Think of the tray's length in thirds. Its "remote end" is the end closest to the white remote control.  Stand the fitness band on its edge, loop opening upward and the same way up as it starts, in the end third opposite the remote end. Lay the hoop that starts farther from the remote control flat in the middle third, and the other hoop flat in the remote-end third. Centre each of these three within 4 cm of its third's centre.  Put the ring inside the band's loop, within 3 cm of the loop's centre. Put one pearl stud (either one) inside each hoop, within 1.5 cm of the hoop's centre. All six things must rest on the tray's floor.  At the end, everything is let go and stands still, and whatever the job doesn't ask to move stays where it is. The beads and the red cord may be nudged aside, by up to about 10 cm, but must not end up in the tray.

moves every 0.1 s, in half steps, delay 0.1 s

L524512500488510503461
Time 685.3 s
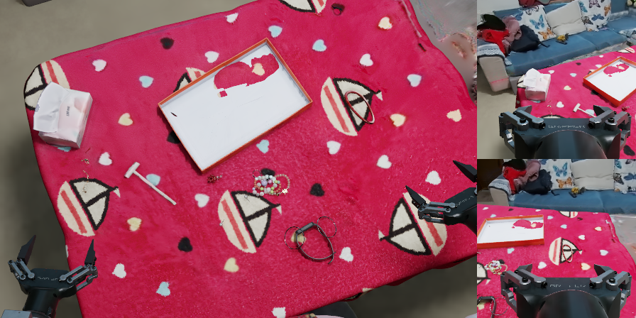C576 R584774312463559572589501545102e609728169 L418769283505554584600504492102e443720137

L550526500475518506460
L566526505473524508470
L568524507475526508489e331414537
L568526505475526508500e286360561
L573538494473528510500
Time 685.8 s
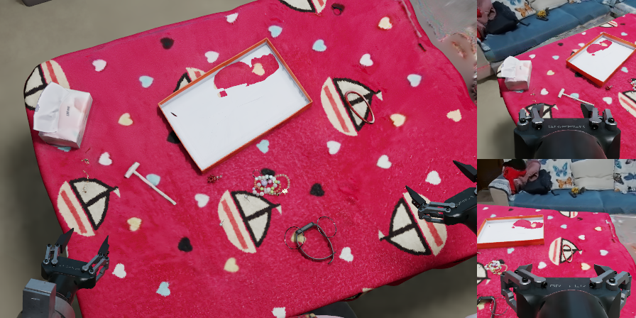C576 R584774312463559572589501545102e609728169 L433777283516573566595506471063e415708147

L547526494483518507500
L546524496487518507500e413442581
L558530499485522507500e400438614
L556524499488522505500
L552526498492520505500
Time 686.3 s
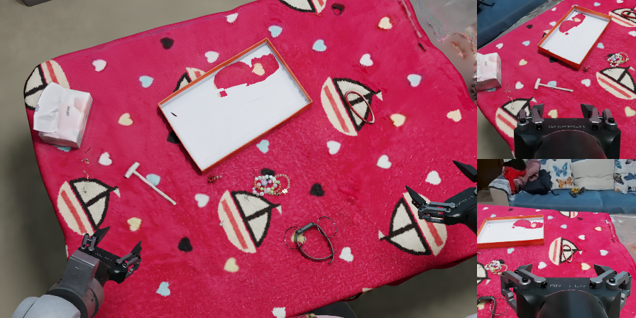C576 R584774312463559572589501545102e609728169 L445782283521581554589507455063e389690170

L558530501494524505500e440456624
L560530501494524504500e445446638
L556534499496524504500
L560536499498526502500
L558536497498524500500
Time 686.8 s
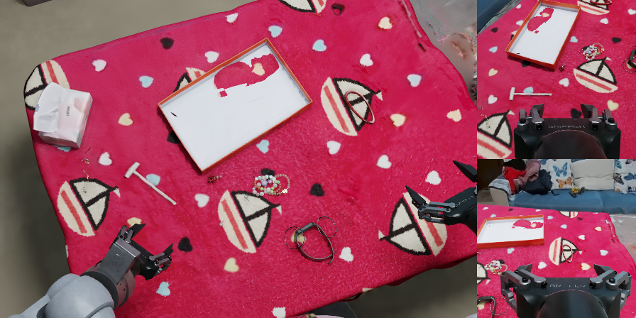C576 R584774312463559572589501545102e609728169 L461789284530583546577507437063e378680200

L556536499500524498500
L558536499500526498500
L552534500502524498500e515488614
L554532504504524494500
L558536501502524494500
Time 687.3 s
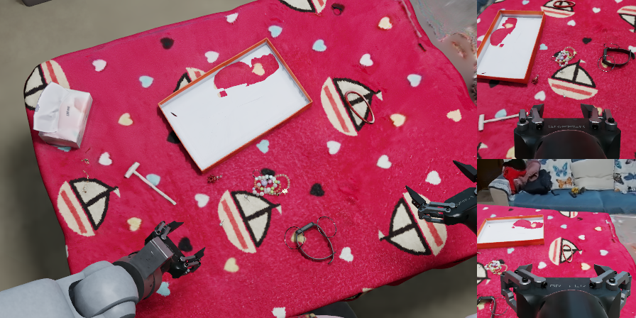C576 R584774312463559572589501545102e609728169 L476797284543581540562506422063e379676230

L550534500502522496500
L554530504504522494500
L558534503503524492500
L554530504501522492500e539508583
L552530508500522494500e547504586
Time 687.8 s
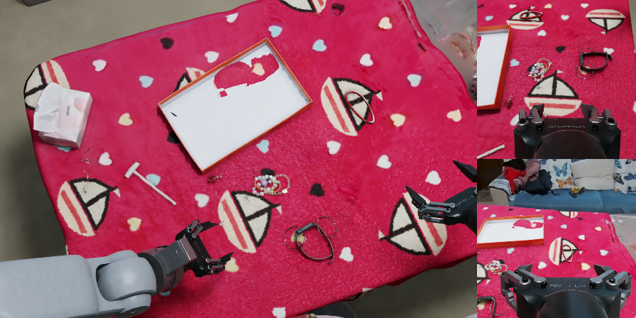C576 R584774312463559572589501545102e609728169 L492804284555577532545504411063e387680251

L556534504500526494500
L552534504500524494500
L554532508500522498500
L559532509498524500500e573506584
L558530507498524498500e580500583
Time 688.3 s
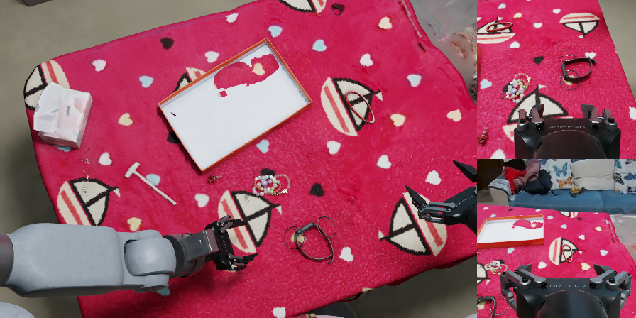C576 R584774312463559572589501545102e609728169 L508812284564575517525501403063e399683268

L527522508500514500500
L517520507
L528518502498504502500
L532514503e551500540
L526512506e551492538
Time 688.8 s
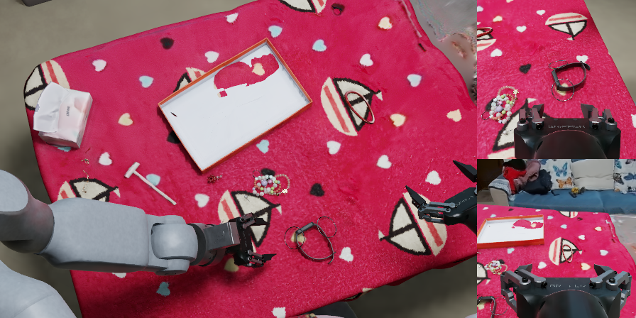C576 R584774312463559572589501545102e609728169 L516816285566575512518500402063e410684279

L516512503502504502500
L510510505
L510508503
L512508501e536490523
L514506503e544486526
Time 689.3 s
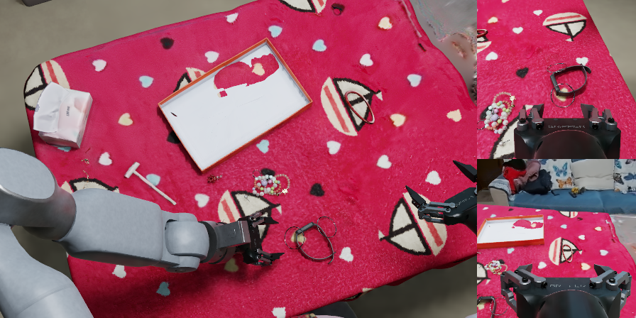C576 R584774312463559572589501545102e609728169 L520819285565575511516501401063e418684285

L508506505500502500500
L504506504
L502504502
Le513494507
Le513494507
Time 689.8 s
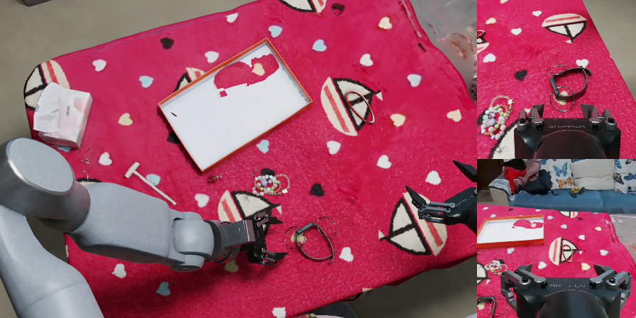C576 R584774312463559572589501545102e609728169 L521819285566575510515500401063e423683288

L498502504
L498502504
hold
hold
hold
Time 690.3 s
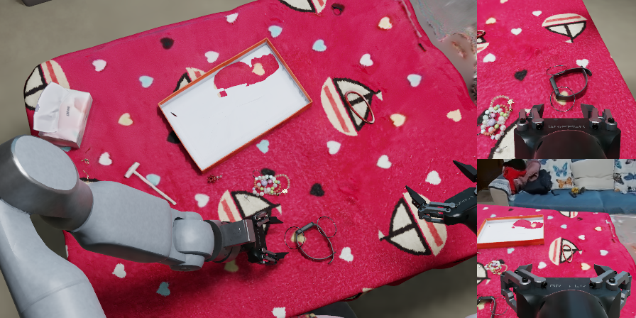C576 R584774312463559572589501545102e609728169 L521820286565575511515500401063e425683289

hold
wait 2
L514512501500514500500
L526524502500526500500
L525530508502516500500
L523528508
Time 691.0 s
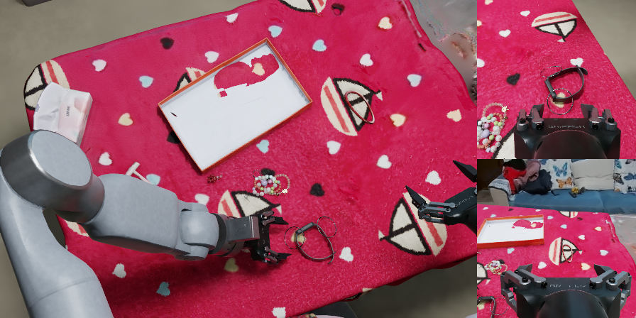C576 R584774312463559572589501545102e609728169 L524823287566575504505501400063e429684291

L518520497
L516514499
L508508501500500500478
L506502498500500500478
L502500500500500500484
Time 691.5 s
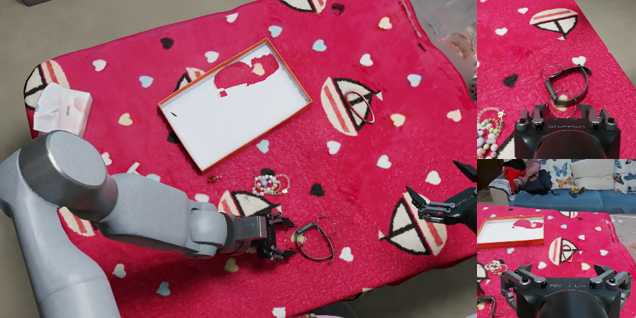C576 R584774312463559572589501545102e609728169 L527827287566575504505501400048e432688292

L504498498500500500494
L504498498500500500494
L504498498498500500494
L502488498498500500504
L502478498
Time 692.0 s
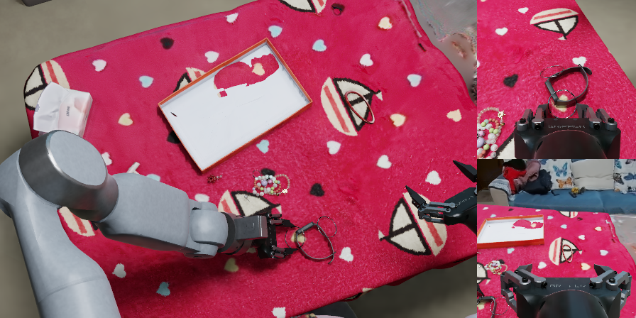C576 R584774312463559572589501545102e609728169 L527826286566575503505501400048e431686291

L502446498
L500420498
L502442496
L503480492e485492493
L499500492e488506495
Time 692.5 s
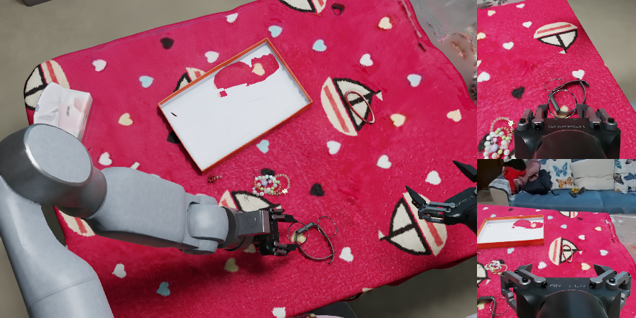C576 R584774312463559572589501545102e609728169 L527815287566575504505501400048e429678291

hold
hold
hold
hold
hold
hold
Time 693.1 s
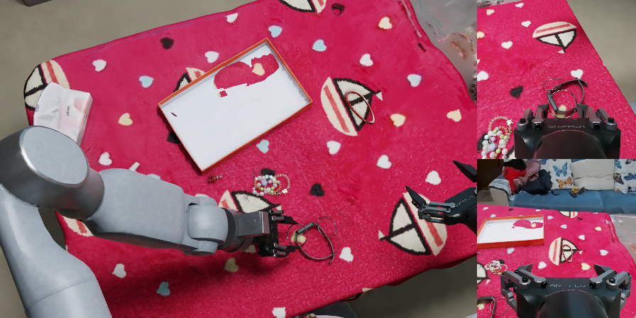C576 R584774312463559572589501545102e611728170 L527815286566575503505500400048e428678290

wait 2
R494508498494492496460 L488500527500498502500
R487516493489482491460 L475500556500496504500
R485518493489480489469 L469500580504492506500
R484520495489480487488e581466541 L469500582504492506500
R485522493487480487500e586458547 L470500578500494506500
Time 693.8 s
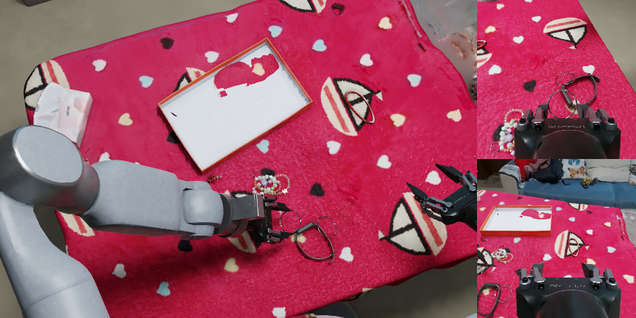C576 R582777310459566563583498556063e621725176 L523815296563577504508499400048e427676290

R485524489487478487500 L469500582502492506500
R485522491489478487500 L469498582504492506500e490496495
R485524491491478487500 L470498578501492508500e490498495
R485522493491480487500e565456559 L472498578502492506500
R483522491491478489500e569448564 L472498578502492506500
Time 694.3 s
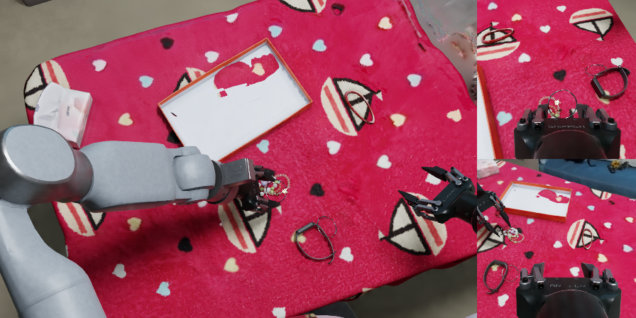C576 R578782308457576549571495570063e637717188 L516815313559581507513499401048e426675289

R483526489493476487500 L468500580502492506500
R485526489493478489500 L471498580502494506500
R481524490495476490500e547456568 L472498578502494506500
R483524493497474490500e546450572 L471496582502492506500
R483526487497474492500 L471498580502492506500
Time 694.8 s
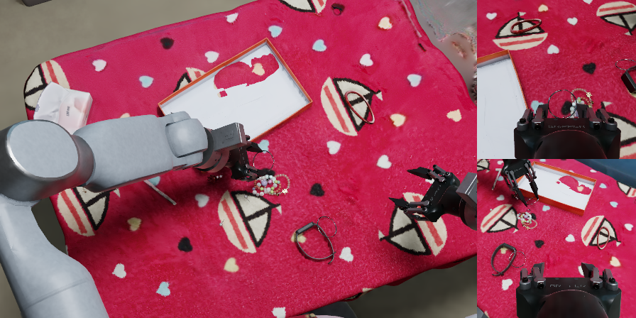C576 R574787306456582536554492584063e650706204 L508815329554584509519499402048e427675290

R483528489496476494500 L472498578502492506500e506512502
R483528489498474494500e527460568 L470500576501492508500e506518504
R483526491498474496500e526456570 L470500576502492506500
R485528489498474496500 L472504578502494506500
R485528491500474498500 L472508576500494506500
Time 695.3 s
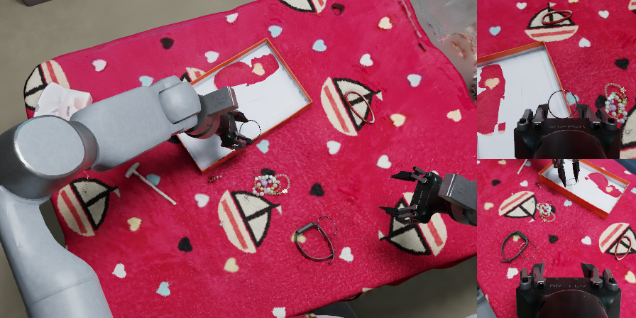C576 R569793303452584524533492594063e656697221 L501816346549587511524499403048e430678291

R485526491500474498500 L472508576502492506500
R485528491498474500500 L472526570502492506500
R483528491500472500500 L477544560502496504500
R491526493500476500500 L480546549
R487530489498472500500e458342703 L481530535
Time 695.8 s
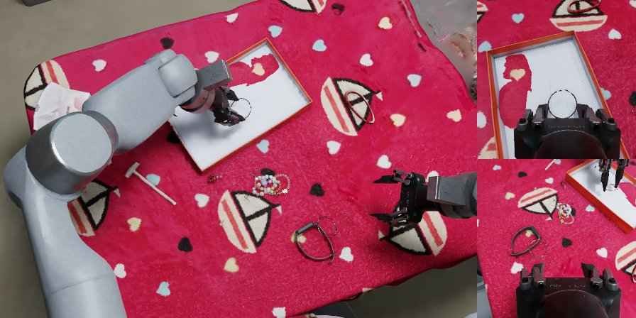C576 R563799301446583513511491599063e656685244 L496823359545588513527499404048e437686293

R485536487498464500500e437368708 L488518519
R484548477494456498500e428438667 L497512508
R480546480494460502500 L498508502
R477542488496462502500 L498504504500498502514
R477540486496462500500 L498502504500498502512
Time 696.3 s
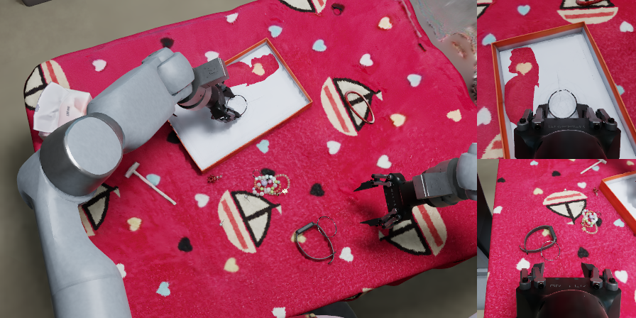C576 R557808298443582492478494597063e643669280 L495826361545589513528500404050e439690294

R475538488496462498500 L500500504500500500509
R475538490496462496500 L500500504
R469542489496468496500 L500488504
R467544489498476496500 L500480502
R475536488498484496500 L500478502
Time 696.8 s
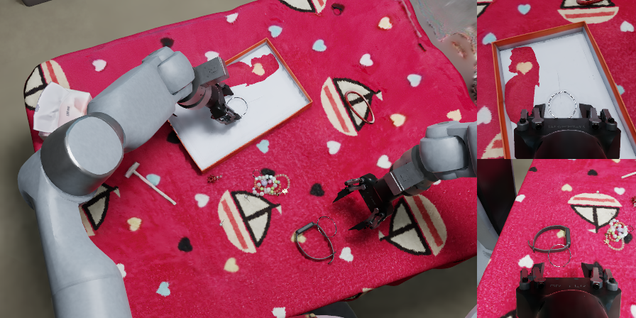C576 R550818294451583473450498586063e628672298 L495824362545589513528500404058e438689294

R486518495500492498500 L498474502
R498506502 L500470500
L502470502
L502476502
L502480500
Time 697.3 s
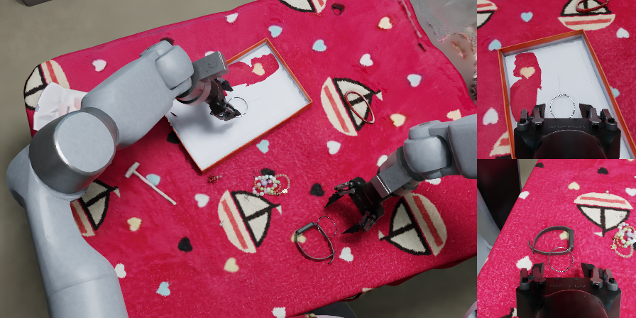C576 R549819294452583472448499585063e624675302 L495819361544589513528500404058e437685294

L500482502e484492495
L502482502e484494495
L502484500
L502486498
L500486502
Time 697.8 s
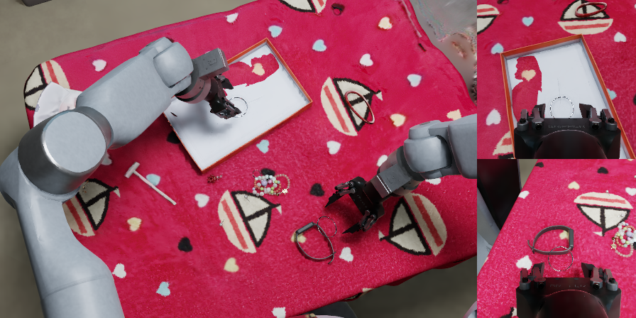C576 R549819294452583472448498585063e624675302 L495816362544589513529500404058e435683293

L502490502
L502494500
L500496500
L500496502
L500496502
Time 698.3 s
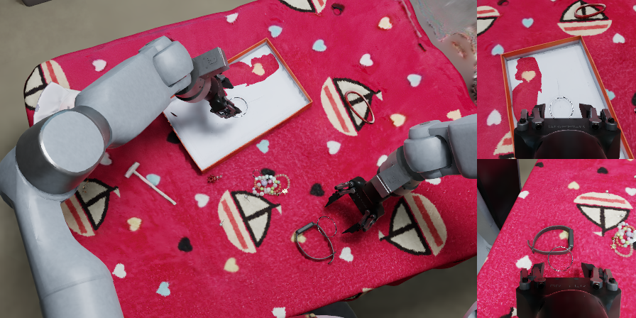C576 R549819294452583472448498585063e623675302 L495815361544589513528500404058e435682293

L500496502
L500496502
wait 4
R493512491
R487526485
R485532481
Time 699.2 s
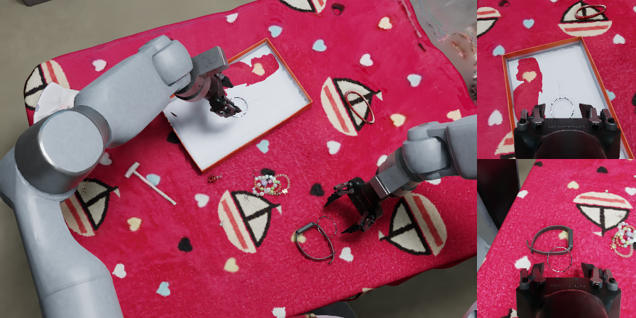C576 R547822293452583473448498585063e622676303 L495814362545589513528500404058e434682293

R485532485
R489524491
R493516493e475506516
R496508498500500500478e479498512
R502502496500498500478
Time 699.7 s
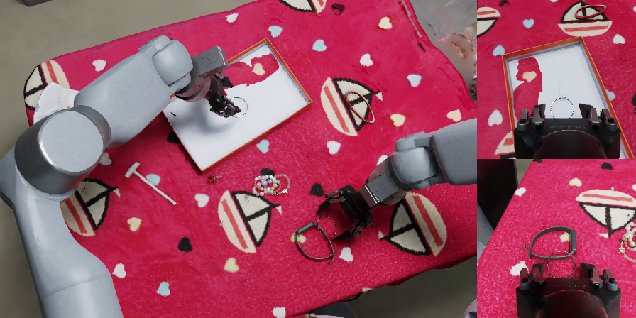C576 R545827291452583472448498585057e618680306 L495814362545589513528500404058e434682293

R504500498500500500485
R502500500500500500493
R502500498498500498493
R502500498498500498493
R502490500
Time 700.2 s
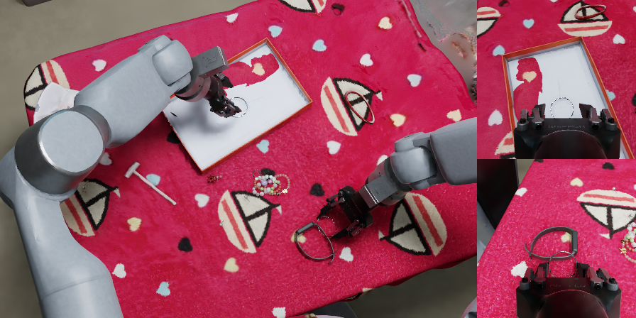C576 R545827291452583472448498585049e618678306 L495814362545589513528500404058e434682293

R502478500
R500446498
R498420496
R496444498
R496480496
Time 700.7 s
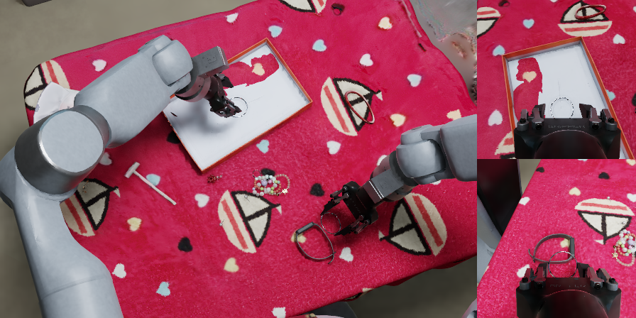C576 R545815292452583473448498585049e621672304 L495814362545589513528500404058e434682293

R503500492
R500500494
R500498496
hold
hold
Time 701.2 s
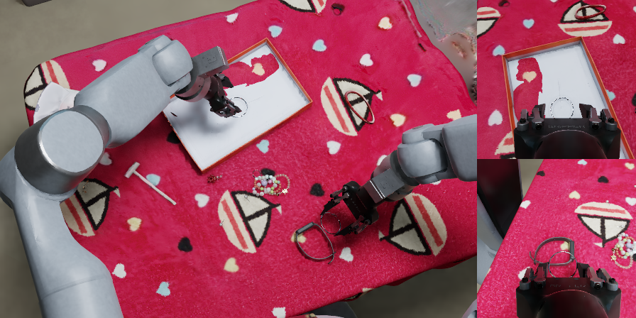C576 R545815291452583472448499585049e621671304 L495814362545589513528500404058e434682293

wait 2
R490500527502504498490
R479500557502508494490
R472500578505510492490
R482500553504506494490
R482502549504506494490
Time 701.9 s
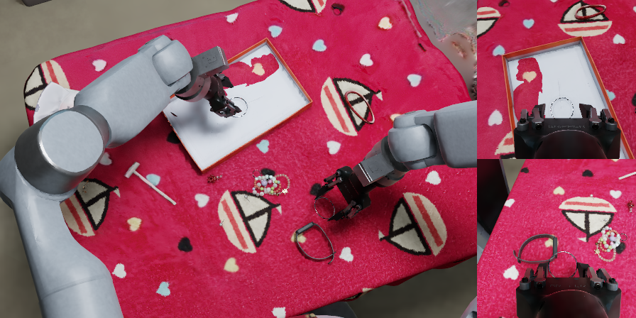C576 R542815301454586476453500588049e617670306 L495814362545589513528500404058e434682293

R479502561502510494490
R470500578504510494490e477508514
R484500553504506494490
R480498551504506496490
R477500562502510494490
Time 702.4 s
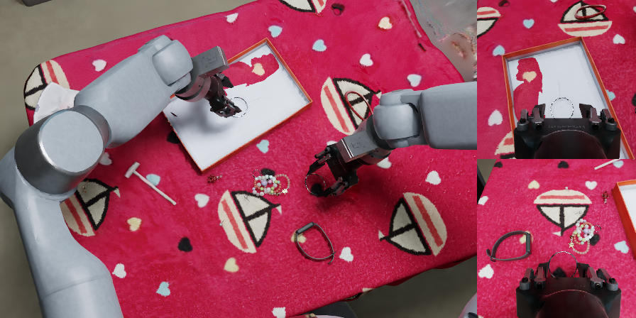C576 R538815313458589481460501592049e612671309 L495814362545589513528500404058e434682293

R469500580505510492490
R480500553504506494490
R480500551504506494490
R479500561502510494490
R470498578504510494490
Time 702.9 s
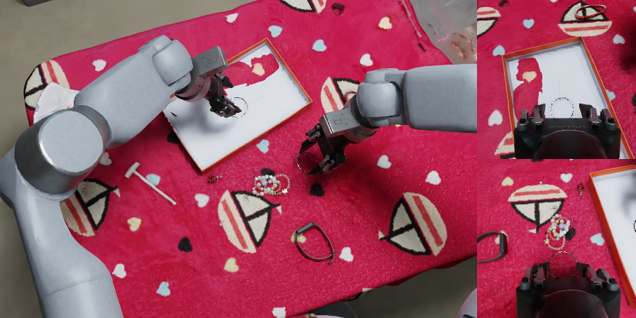C576 R533815328462591486467501595049e605672312 L495814362545589513528500404058e434682293

R482500553504506496490
R480500551504506494490
R479500561503510492490
R468498578505510492490
R480498553504506496490
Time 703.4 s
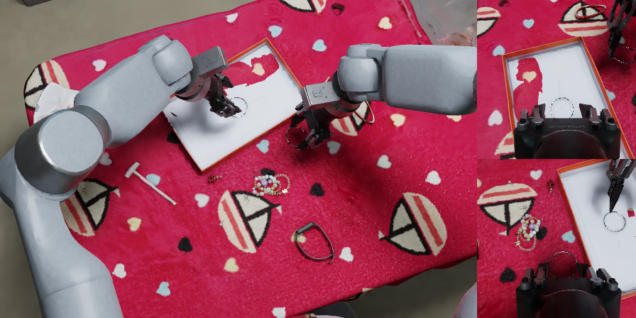C576 R528815342467594491475501597049e597674315 L495814362545589513528500404058e433681292

R480500551502506496490 L496502470500500500460
R479502559502510494490 L493502441500500500460
R470498576505512492490 L492506419500500500470
R480498553504508494490 L499506440498502500489
R478502554504506496490 L499506438
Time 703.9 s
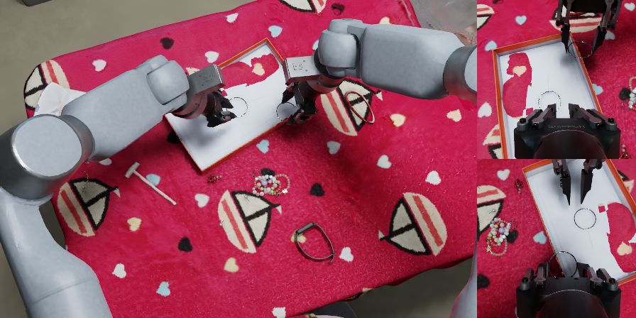C576 R524815355471596495482500598049e588677318 L493815350545588514529500404019e427678290

R477510560502508494490 L493502435
R470510574505510492490 L488506419
R478506552504508496490 L495506439
R483520543502506498490 L497504442
R487540541502506496490 L493504437
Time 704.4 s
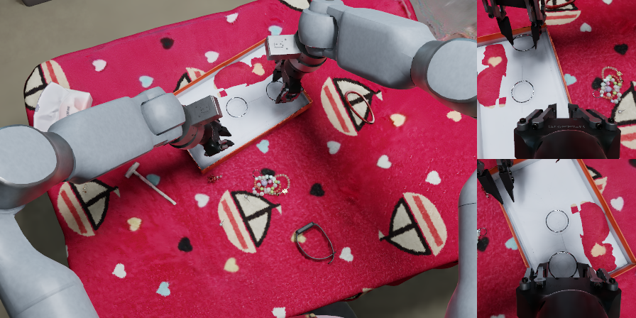C576 R520818367476597498489499599049e578683319 L492815337545588514529501404019e420674286

R480550547502504496490 L490506419
R485532533 L495506439
R494516522 L495504443
R499508510 L493504437
R498512502 L490504419
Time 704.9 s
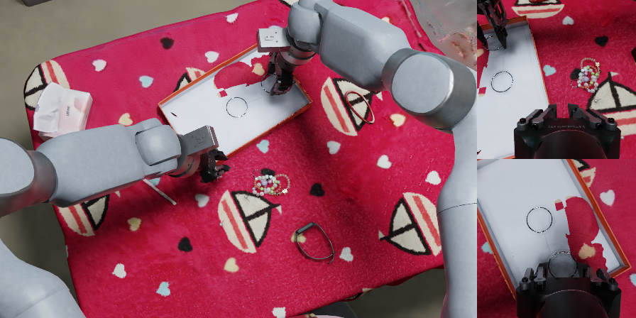C576 R517826373477597499491499600049e570692318 L489816320544588514529501404019e414672282

R498508500 L497502442
R498506502 L497506444
R498504502 L493508439
R498504502 L490512419
L497508444
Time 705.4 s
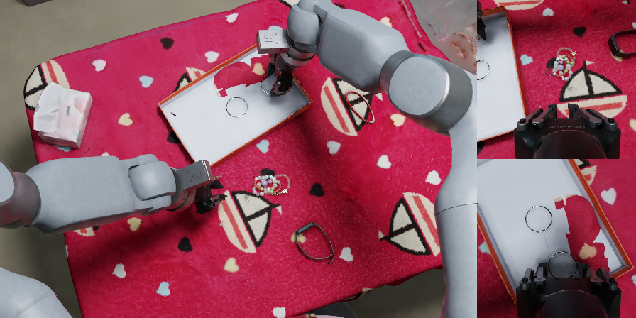C576 R517827373477597499491499600049e570694318 L488817306544588514529501404019e409672278

R498502502502500500514 L496522448
R498502502502500500512 L494538447
R498502500500500500509 L491546433e504526506
L495528457e511512509
R498488500 L497512482
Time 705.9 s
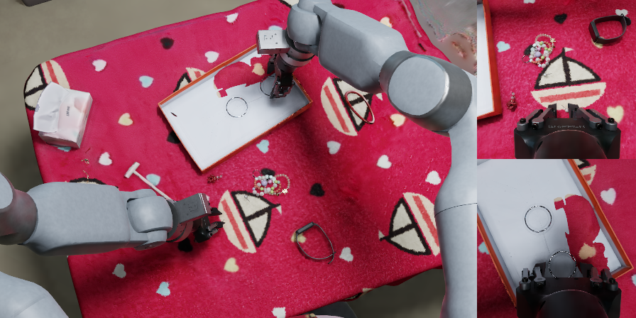C576 R517827373477597499491499600059e570693318 L486824294545588513529500404019e408676277

R498476500 L500504496
R500466502 L498504498
R500464504 L498504496
R498468502 L498504496e517492513
R498474502 L500502498e519490516
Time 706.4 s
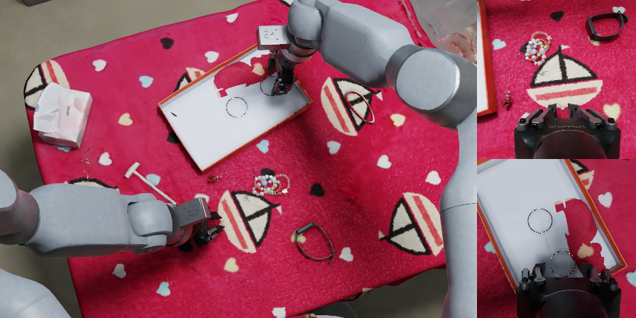C576 R517821373478597499491498600059e572688319 L487824294545588513529500404019e409676278

R498480500
R498484500
R498484500
R498484502
R498484502 Le517490511
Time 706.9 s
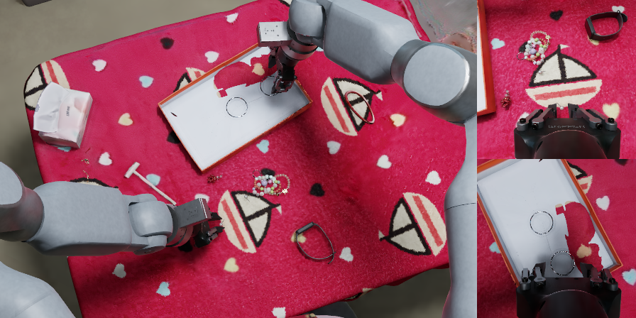C576 R518817373478597499491498600059e573685319 L487824294545588513528500404019e410675280

R498486502 Le517490513
R498490502
R498494502
R498496500
R498496500
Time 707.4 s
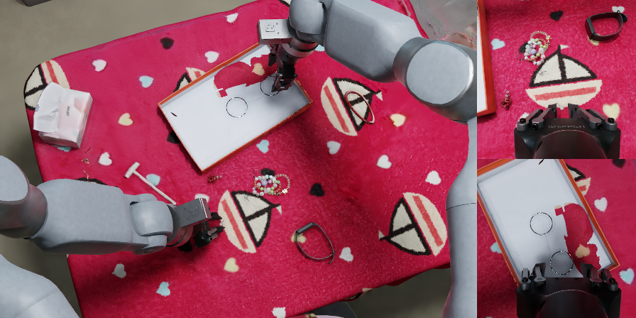C576 R517816373478597499491498600059e573684319 L487824294545588513528500404019e412674281

hold
hold
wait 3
L498506498
L496510498
L492512495
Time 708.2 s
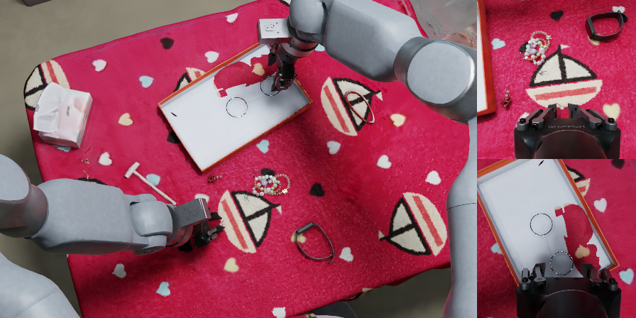C576 R517815373477597499491499600059e573684319 L486825294545588513529500404019e413674281

L494512496
L496512498
L498514498e515504511
L498510500e517500513
L498508498
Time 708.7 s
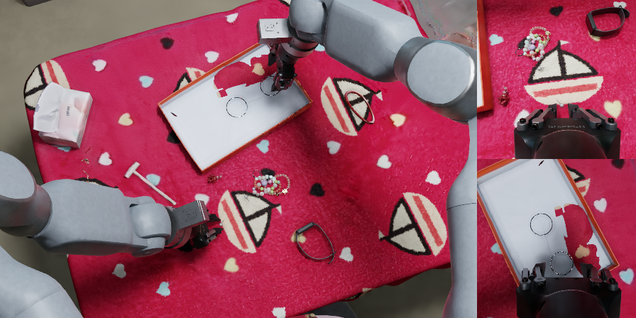C576 R517815373477597499491499600059e573684319 L486827293545588513528500404019e414675282

L498508502
L500508500
L498510498
L500500500
L500500500
